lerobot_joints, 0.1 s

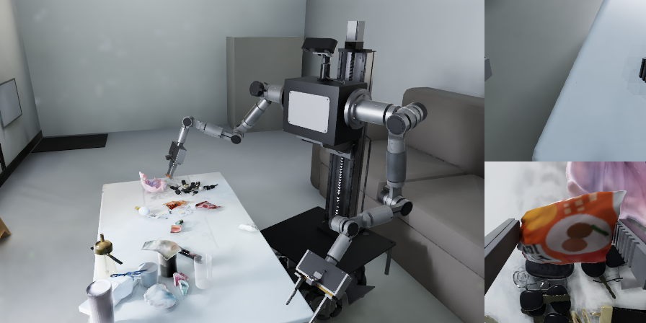R joints 107 -53 -52 -73 27 90 -27, 458 -712 107, 36 -9 -93, -25 -97 0, 54. L joints -78 -90 103 -100 16 43 -22, 585 382 33, 73 -1 -69, 2 -100 4, 92. Torso joints 395. Base. Camera 1292 988 862, -58 -74 -34, -79 62 0
{"right_j1.pos": 107.3, "right_j2.pos": -53.5, "right_j3.pos": -52.2, "right_j4.pos": -72.5, "right_j5.pos": 27.0, "right_j6.pos": 89.6, "right_j7.pos": -26.9, "right_grip.pos": 59, "left_j1.pos": -78.3, "left_j2.pos": -89.5, "left_j3.pos": 103.4, "left_j4.pos": -99.7, "left_j5.pos": 15.6, "left_j6.pos": 42.9, "left_j7.pos": -21.7, "left_grip.pos": 100, "t1.pos": 394.9, "forward.pos": 0.0, "left.pos": 0.0, "turn_left.pos": 0.0}

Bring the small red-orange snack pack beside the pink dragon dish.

{"right_j1.pos": 112.5, "right_j2.pos": -49.8, "right_j3.pos": -51.7, "right_j4.pos": -61.0, "right_j5.pos": 26.4, "right_j6.pos": 85.0, "right_j7.pos": -31.5, "right_grip.pos": 54, "left_j1.pos": -78.3, "left_j2.pos": -89.5, "left_j3.pos": 103.4, "left_j4.pos": -99.7, "left_j5.pos": 15.6, "left_j6.pos": 42.9, "left_j7.pos": -21.7, "left_grip.pos": 100, "t1.pos": 394.9, "forward.pos": 0.0, "left.pos": 0.0, "turn_left.pos": -0.1}
